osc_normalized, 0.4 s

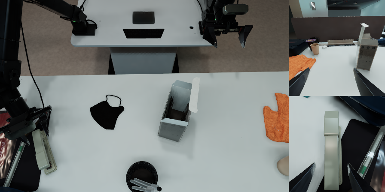R 532 -363 42, 60 34 -72, 47 -88 -2, 64. L 251 295 180, 100 -3 0, -3 -100 -3, 88. Camera 729 -4 707, -47 0 -88, 1 100 0

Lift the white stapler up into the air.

[0.039, 0.019, -0.043, -0.004, 0.004, -0.006, 0.45, 0.000, 0.000, 0.000, 0.000, 0.000, 0.000, -1.00]
